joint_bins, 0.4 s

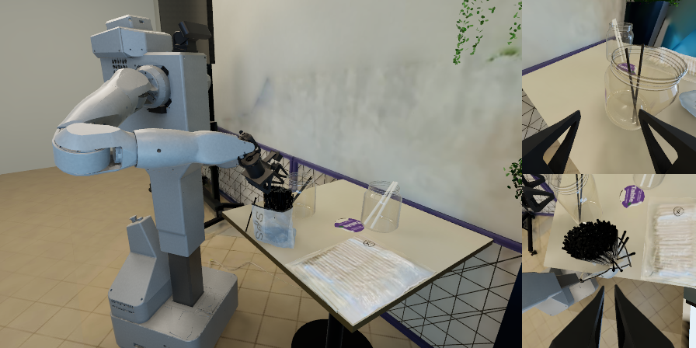R joints -55 -68 71 120 -64 -53 15, 484 -161 244, 19 48 -86, 85 -51 -10, 15. L joints -32 4 2 -125 4 26 0, 439 242 134, 92 -1 -39, -1 -100 0, 89. Camera 816 -1125 675, -32 88 -34, 94 34 0

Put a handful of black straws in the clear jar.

122 122 150 125 113 143 153 46 128 128 128 128 128 128 128 253
